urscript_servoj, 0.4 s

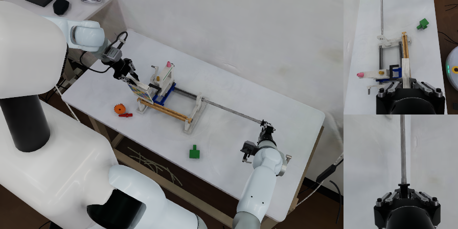R joints -42 37 -2 71 -30 10 -13, 650 -408 112, 83 23 -50, 51 3 86, 21. L joints -36 -33 78 -112 -34 41 39, 472 116 254, 28 -32 -91, -95 1 -30, 19. Camera -99 -422 1183, 46 30 -84, 52 -85 -2
servoj([-0.7322, 0.6458, -0.0300, 1.2467, -0.5158, 0.1713, -0.2331]) # right
rq_move(195) # right
servoj([-0.6250, -0.5763, 1.3532, -1.9572, -0.5958, 0.7230, 0.6876]) # left
rq_move(201) # left

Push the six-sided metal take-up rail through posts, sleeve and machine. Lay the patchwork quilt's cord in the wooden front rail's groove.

rq_move(255) # right
servoj([-0.8375, -0.7864, 1.6125, -1.9522, -0.9624, 0.7275, 0.3852]) # left
rq_move(255) # left
